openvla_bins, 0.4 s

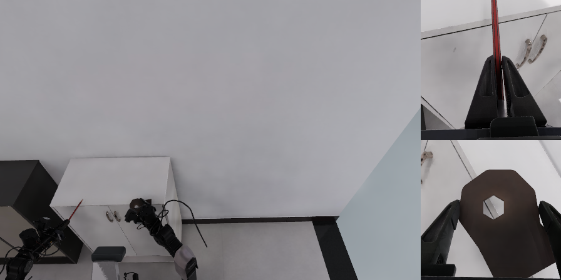R -366 336 1300, -62 -33 71, 48 -88 2, 77. L -698 398 1259, 36 -45 82, 93 18 -31, 6. Camera 1701, 0 -69 -73

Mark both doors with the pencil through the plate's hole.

158 69 145 84 80 212 87 132 72 171 120 105 129 0
